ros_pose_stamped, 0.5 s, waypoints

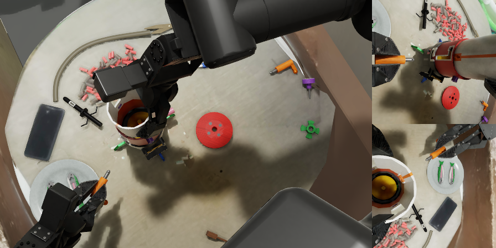R 410 -8 228, 8 48 -87, 98 -18 0, 92. L 335 144 154, 26 -59 -77, -92 -40 0, 16. Camera 182 20 1005, 17 -13 -98, -61 -79 0
right_pose: {position: {x: 0.4096, y: -0.0078, z: 0.2283}, orientation: {x: -0.743, y: -0.620, z: -0.193, w: 0.164}}
right_gripper: {position: 0.0922}
left_pose: {position: {x: 0.3348, y: 0.1439, z: 0.1539}, orientation: {x: 0.786, y: -0.516, z: 0.286, w: 0.186}}
left_gripper: {position: 0.0158}

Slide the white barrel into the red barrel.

right_pose: {position: {x: 0.4087, y: -0.0105, z: 0.2138}, orientation: {x: -0.741, y: -0.619, z: -0.199, w: 0.169}}
right_gripper: {position: 0.0513}
left_pose: {position: {x: 0.3348, y: 0.1441, z: 0.1536}, orientation: {x: 0.785, y: -0.516, z: 0.286, w: 0.187}}
left_gripper: {position: 0.0000}
